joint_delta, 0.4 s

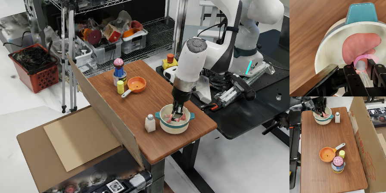R joints 13 21 6 -131 -21 155 71, 521 173 48, 11 -8 -99, 55 83 -1, 23. Camera 1020 811 854, -37 -66 -66, -88 48 1

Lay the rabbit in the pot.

R510526487505486524518477
